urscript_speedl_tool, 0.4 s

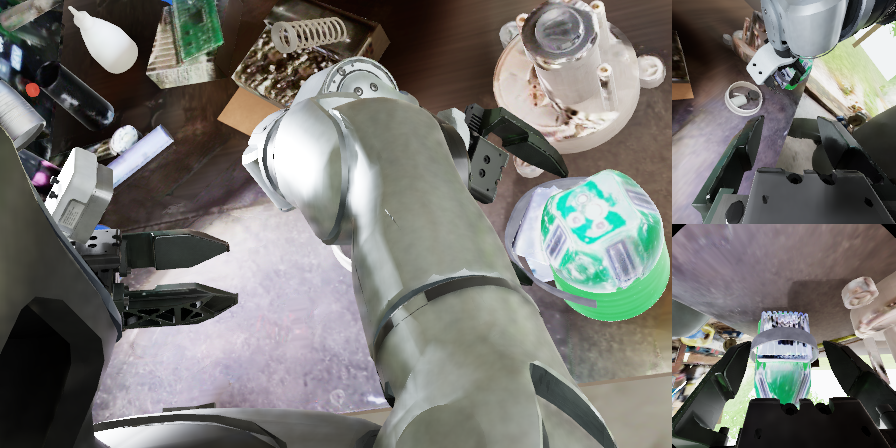R -77 653 265, 57 79 -24, 38 1 93, 81. L -285 558 217, 89 45 11, 36 -52 -78, 61. Camera 705, -31 87 38, 94 34 0

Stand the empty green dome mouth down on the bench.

speedl(in_tool([-0.017, -0.001, -0.119, 0.01, 0.00, 0.00]), a=5) # right
rq_move(0) # right
speedl(in_tool([0.000, 0.000, 0.000, 0.00, 0.00, 0.00]), a=5) # left
rq_move(63) # left
